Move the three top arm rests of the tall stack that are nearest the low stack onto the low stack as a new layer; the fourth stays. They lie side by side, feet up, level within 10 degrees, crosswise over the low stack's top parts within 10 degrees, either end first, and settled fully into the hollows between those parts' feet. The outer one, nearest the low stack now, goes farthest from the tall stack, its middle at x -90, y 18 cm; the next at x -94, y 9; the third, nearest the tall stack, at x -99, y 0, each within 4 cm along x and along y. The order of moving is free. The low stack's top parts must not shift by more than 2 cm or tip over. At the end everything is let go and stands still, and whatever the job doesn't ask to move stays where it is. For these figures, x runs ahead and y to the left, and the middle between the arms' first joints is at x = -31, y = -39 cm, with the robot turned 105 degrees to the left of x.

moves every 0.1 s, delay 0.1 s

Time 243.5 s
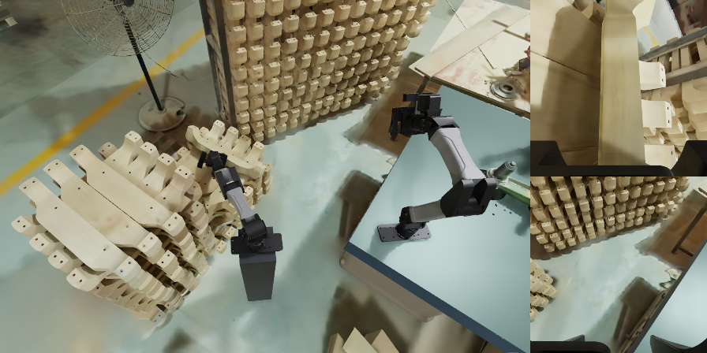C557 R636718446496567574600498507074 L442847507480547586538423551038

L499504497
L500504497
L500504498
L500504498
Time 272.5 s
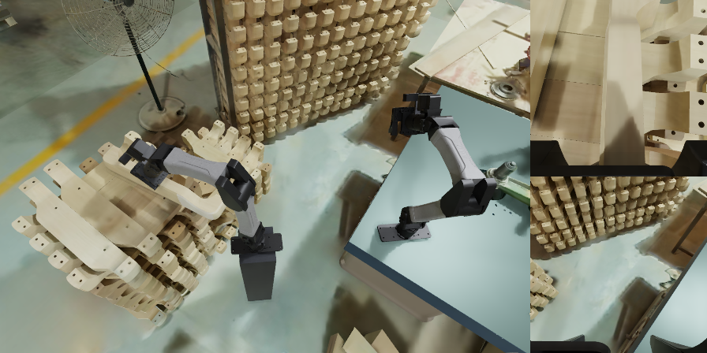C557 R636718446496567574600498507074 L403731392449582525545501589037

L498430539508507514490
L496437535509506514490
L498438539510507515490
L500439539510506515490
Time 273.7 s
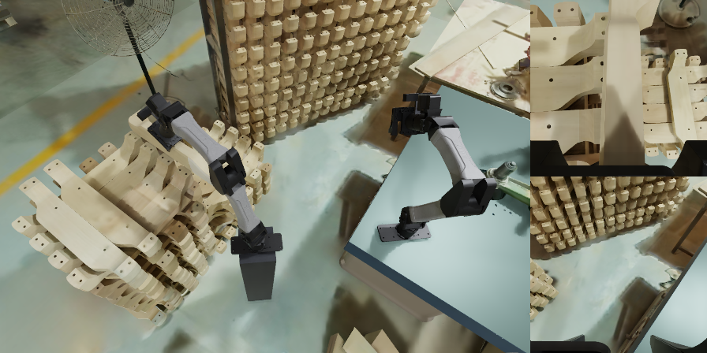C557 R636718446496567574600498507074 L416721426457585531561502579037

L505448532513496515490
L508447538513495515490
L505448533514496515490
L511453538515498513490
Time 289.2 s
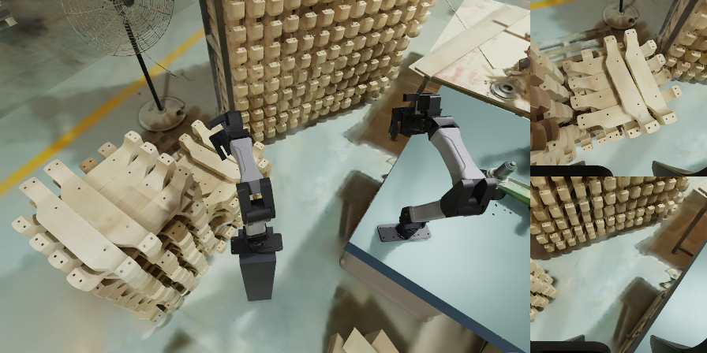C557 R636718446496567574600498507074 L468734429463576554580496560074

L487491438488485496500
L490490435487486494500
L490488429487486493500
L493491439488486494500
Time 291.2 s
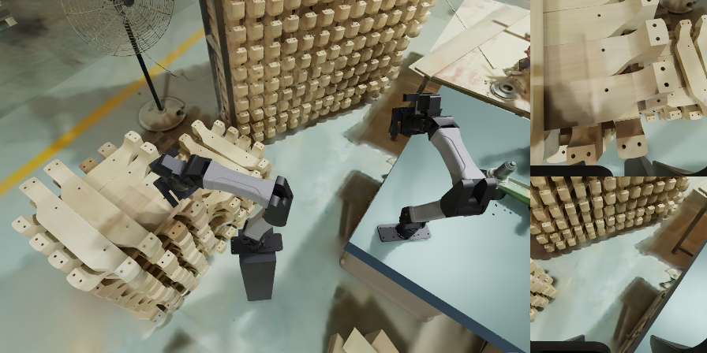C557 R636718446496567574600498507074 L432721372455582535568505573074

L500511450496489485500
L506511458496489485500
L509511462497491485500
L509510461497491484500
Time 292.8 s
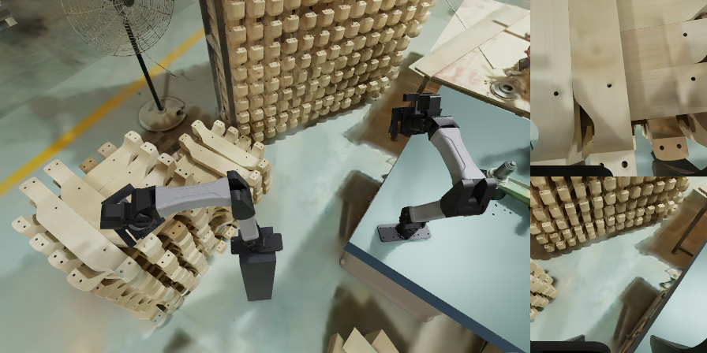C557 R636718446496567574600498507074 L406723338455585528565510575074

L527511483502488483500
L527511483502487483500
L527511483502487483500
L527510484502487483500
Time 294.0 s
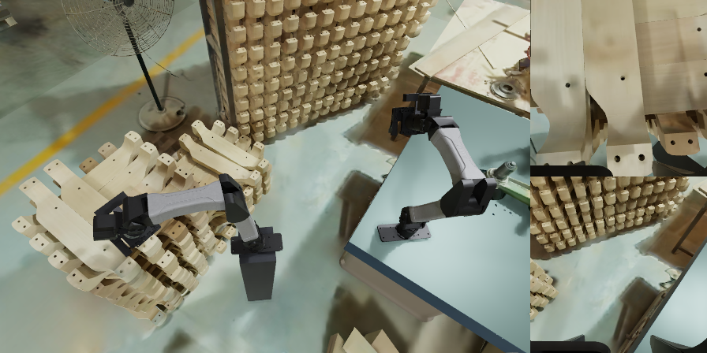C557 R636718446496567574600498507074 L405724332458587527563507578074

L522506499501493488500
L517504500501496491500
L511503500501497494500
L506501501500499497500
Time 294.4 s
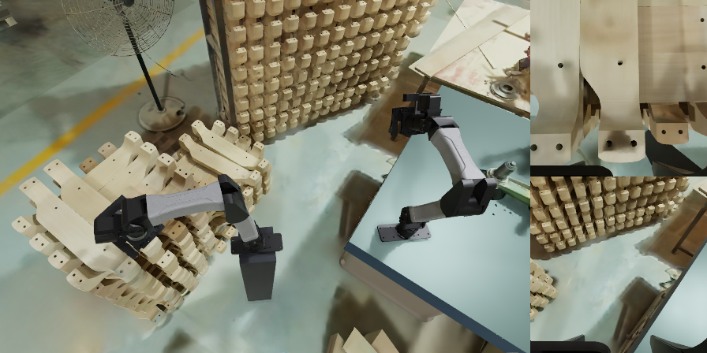C557 R636718446496567574600498507074 L410725332464590525558500582074

L502500500
hold
hold
L498499501
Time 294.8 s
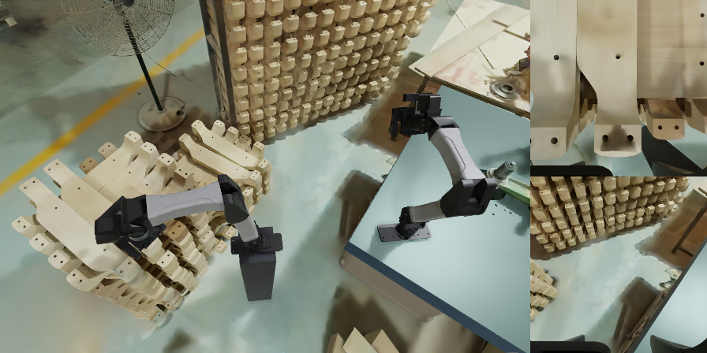C557 R636718446496567574600498507074 L412725332467591524557499582074

L498499501
L498499500
L498499500
L498499500
hold
L498499500
L492506504498500499500
L486513507497500497500
L485518506497500497500
L485520505498499498500
L489519502
L492521501
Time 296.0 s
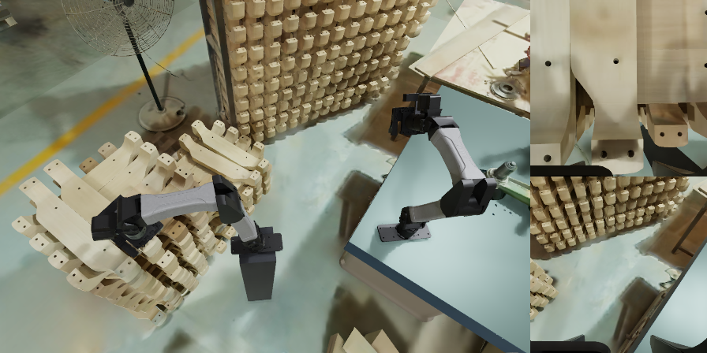C557 R636718446496567574600498507074 L409729334470592524558498581074

L493526503
L492528505
L490530507
L489533508
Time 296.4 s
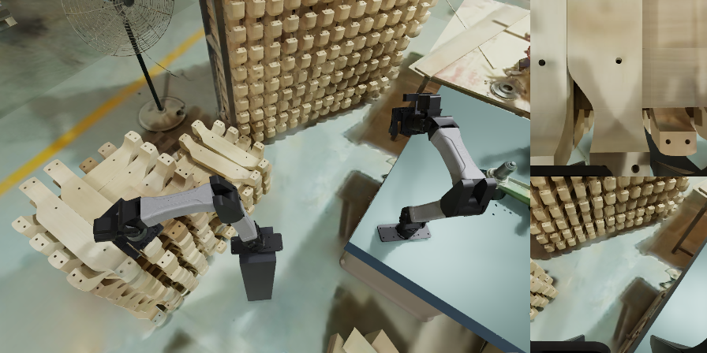C557 R636718446496567574600498507074 L408735334470593523557498582074

L490524506
L492516503
L493509501499499501460
L497509501499499500460
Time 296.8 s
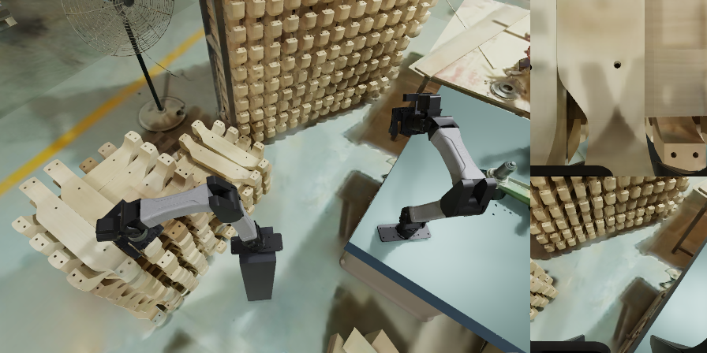C557 R636718446496567574600498507074 L406740336469592523557499582067

L499509501499499499460
L499509502500499499460
L499509502500499499460
L499509502500499499460
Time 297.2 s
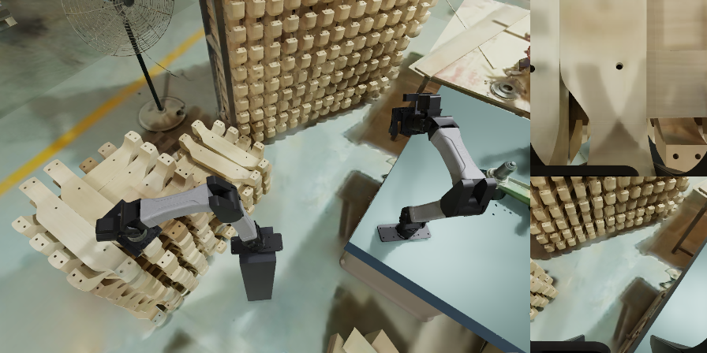C557 R636718446496567574600498507074 L405740336469592522557500582058

L508497504
L516486506
L530483510500496499490
L543479513500495499490
L543479513500495498490
L548479511500494499490
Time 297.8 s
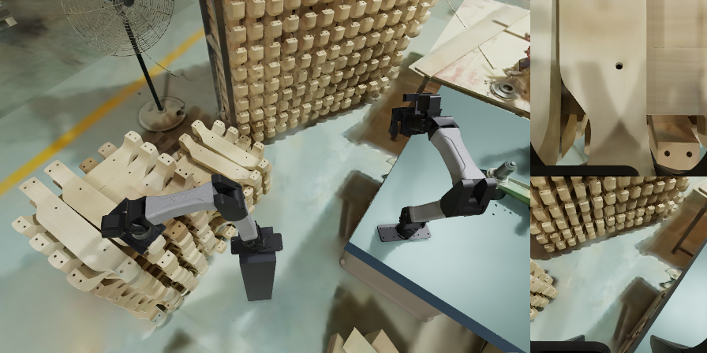C557 R636718446496567574600498507074 L408740337469593521555500583058

L549481511500494501490
L552483512500494501490
L553483513500494502490
L551484513499494503490
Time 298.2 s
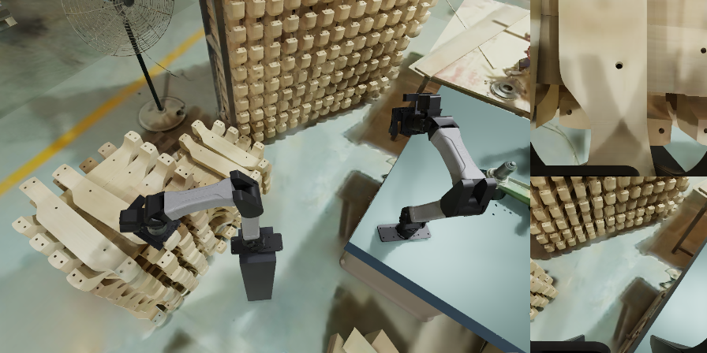C557 R636718446496567574600498507074 L423739341470593519549498587058

L548485512499494503490
L547485512499494504490
L547486511499493504490
L545487511499493504490
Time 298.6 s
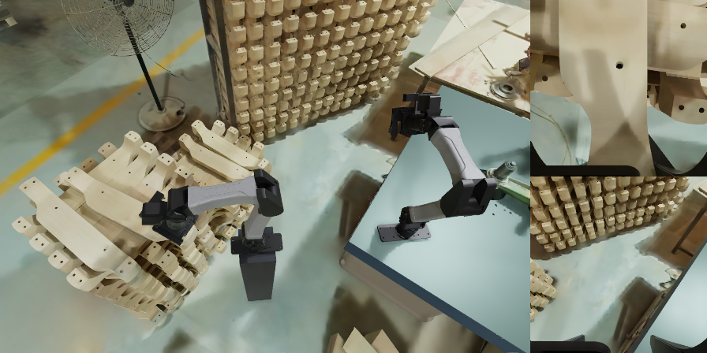C557 R636718446496567574600498507074 L437739345470594517543498590057

L546489511500493504490
L546492511500493504490
L535493508500494504490
L529498505500496504490
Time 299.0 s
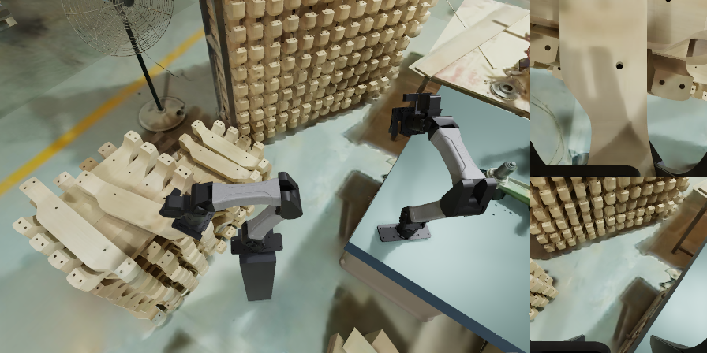C557 R636718446496567574600498507074 L451739349468594514537498593057

L524503502500497504490
L521510500499498504490
L520513499499499503490
L514508499
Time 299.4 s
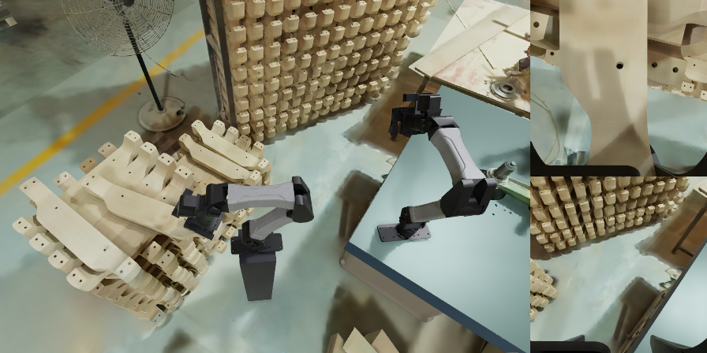C557 R636718446496567574600498507074 L457741350467593514535498594057

L512506499
L512506498499499497490
L512506498500499496490
L512506498500499496517
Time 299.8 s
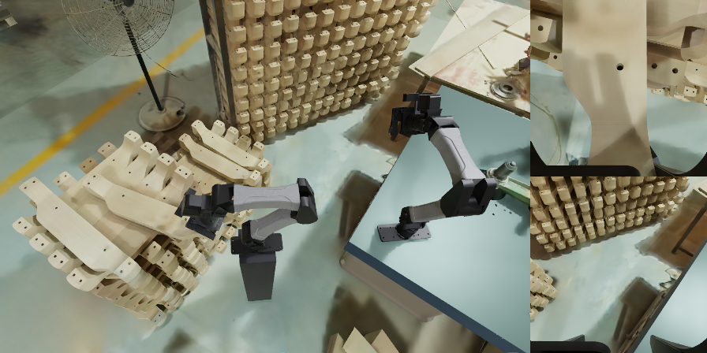C557 R636718446496567574600498507074 L458742350462591514535501594057

L512506499499500496517
L512506499500500496517
L508502499
L502497500
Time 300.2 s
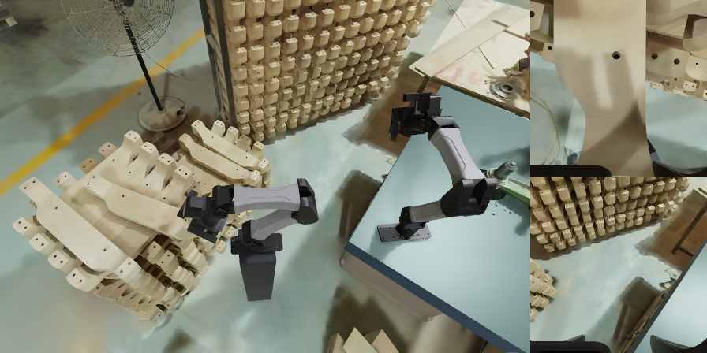C557 R636718446496567574600498507074 L461744350465593513534500594074

L500497501
L499479500
L500462499500501503500
L497448498502501507500
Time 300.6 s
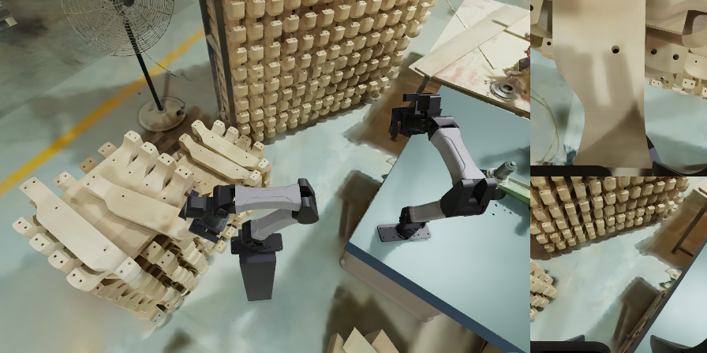C557 R636718446496567574600498507074 L462744350466593513534499594074

L496445497503501510500
L500467500504501505500
L501485505504504501500
L501498507504504498500
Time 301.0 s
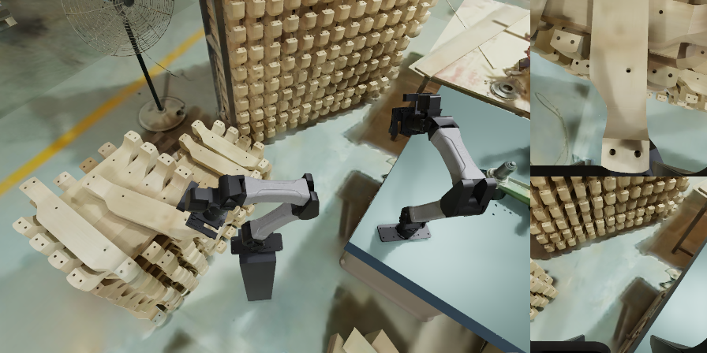C557 R636718446496567574600498507074 L461727347455589511531504595074

L499498506504503499500
L497498506504503500500
L496497505503503500500
L496497505503502500500
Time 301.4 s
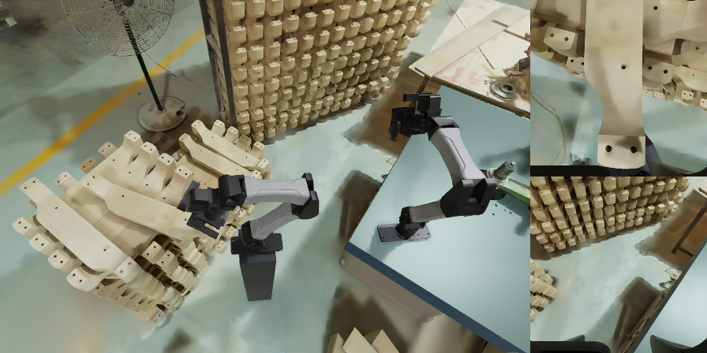C557 R636718446496567574600498507074 L462727348457589513533502594074

L497497503
L498497502
L499498500
hold
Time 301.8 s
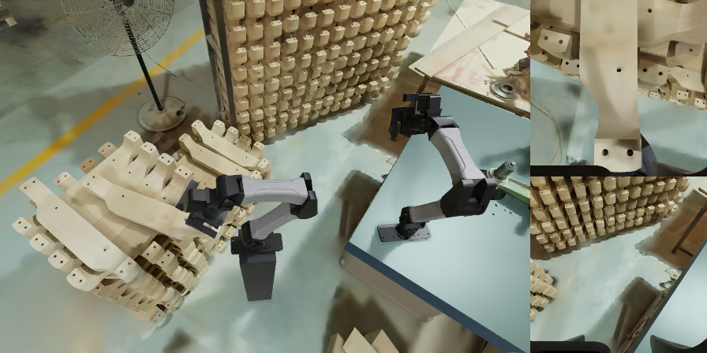C557 R636718446496567574600498507074 L461727349458589516534500594074

hold
hold
hold
L487503496506500504500
L474507492513500507500
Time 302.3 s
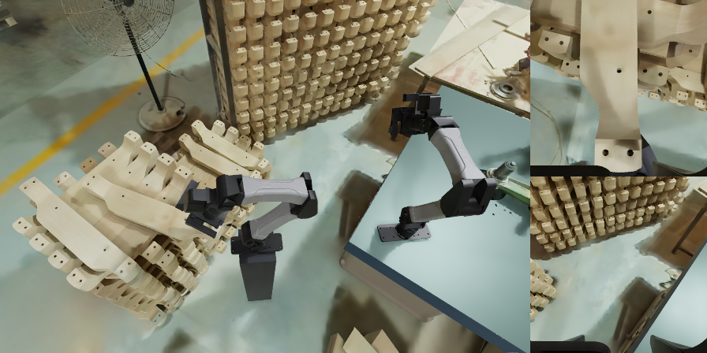C557 R636718446496567574600498507074 L461726348457589516534499594074

L464511490519501509500
L458515493522505511500
L463516497523505512500
L469514499523504512500
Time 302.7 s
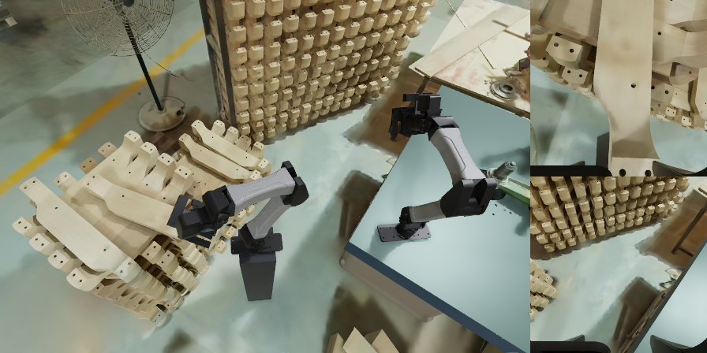C557 R636718446496567574600498507074 L453729344453583530528482594074

L476513500523502512500
L479513500523501511500
L482514499524500510500
L483514499524499509500
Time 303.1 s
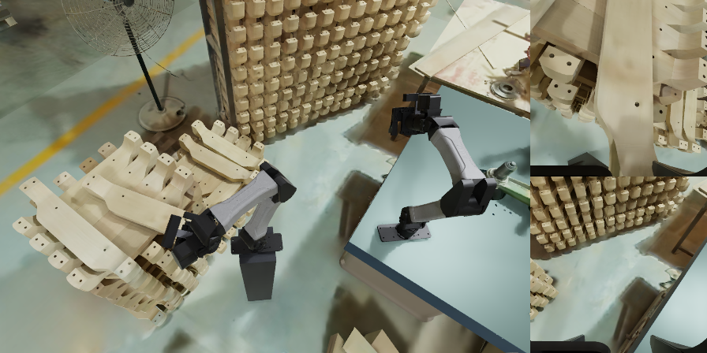C557 R636718446496567574600498507074 L448733343447572546527464589074

L484515500523498508500
L486516503523498506500
L487517505523497504500
L487518506523497501500
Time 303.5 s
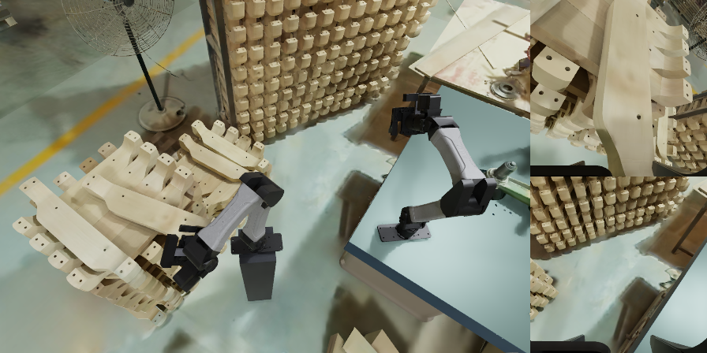C557 R636718446496567574600498507074 L443738342442554562526440576074

L489517508521497500500
L489517509519497500500
L491515513514499499500
L493514517510500498500
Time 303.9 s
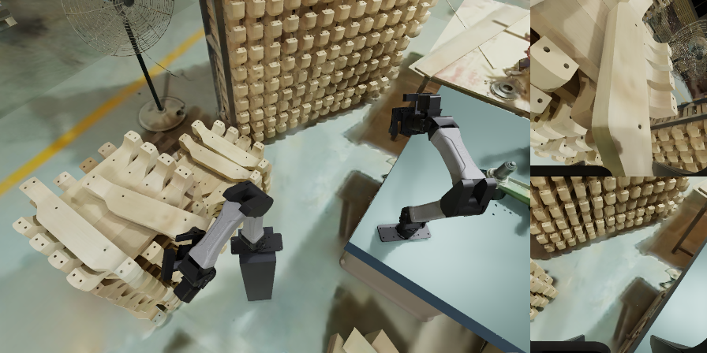C557 R636718446496567574600498507074 L440742344441540570522424561074

L494513519508502497500
L495513522507502496500
L494514521506502496500
L495515521506502495500
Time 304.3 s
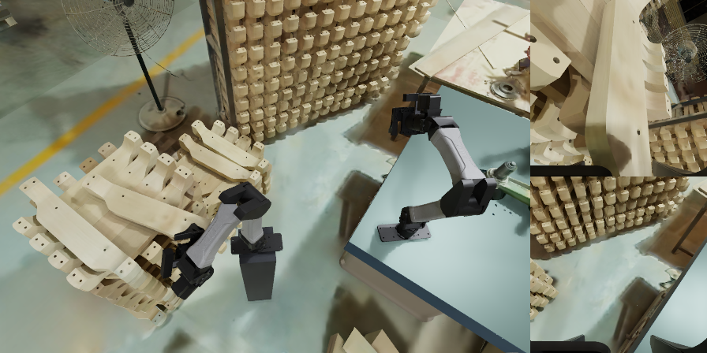C557 R636718446496567574600498507074 L439744349443536574521420556074

L496511514504501497500
L497507507
L498505503501499499492
L500504503501500499492
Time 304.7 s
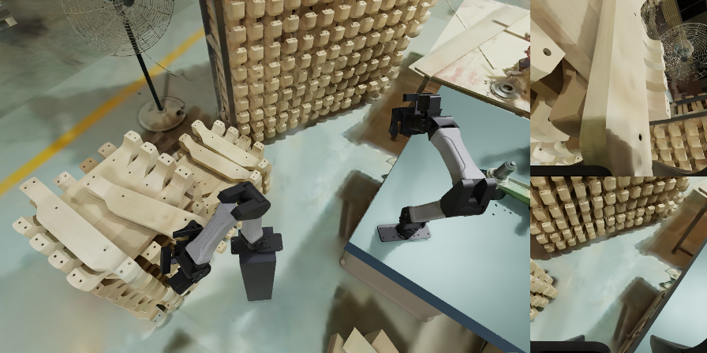C557 R636718446496567574600498507074 L438746353446535577519416552071

L500502504501500499460
L501498505501500499460
L501493506502500499460
L501490505501501500460
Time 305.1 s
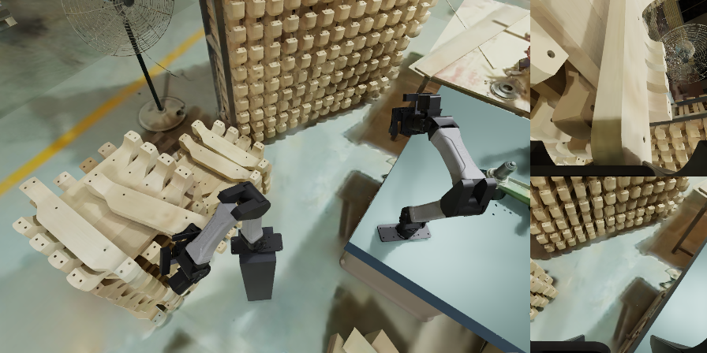C557 R636718446496567574600498507074 L437747352445535576519417552048

L501487505501501500460
L501483505501501500460
L503478509494501503490
L505475513487500505490
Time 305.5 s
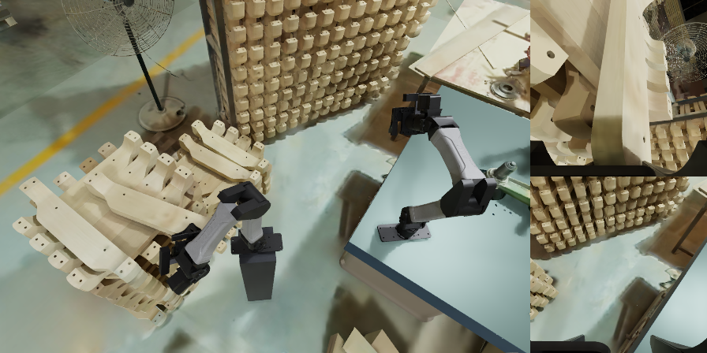C557 R636718446496567574600498507074 L437746352446537576518418553048

L506472516482500507490
L505473519482500507460
L504479520485499506460
L503482520487499505460
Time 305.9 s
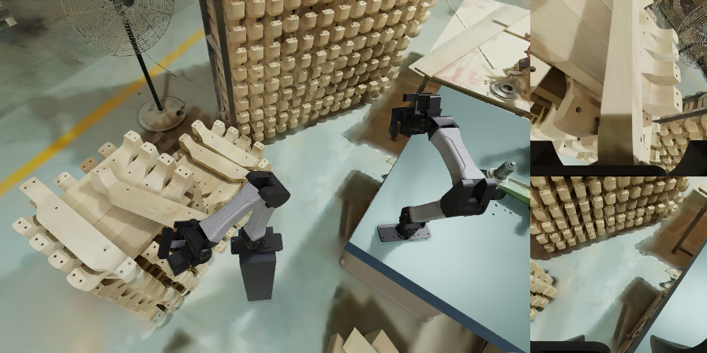C557 R636718446496567574600498507074 L439740354444552565525436572041

L502485519487499506460
L499487518487499507490
L497489518487499507490
L495490517486499508490
